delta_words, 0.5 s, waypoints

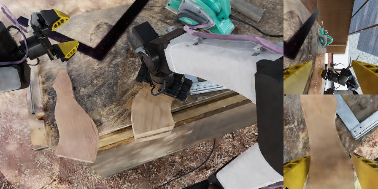R 74 533 325, 15 94 30, 90 -1 -43, 94. L -201 449 455, 83 0 56, 0 -100 0, 93. Camera 595, 1 87 48, 100 -1 0

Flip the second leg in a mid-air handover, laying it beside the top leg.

R left 1 up 2 tipaway 0 close 52 L tipaway 0 open 1
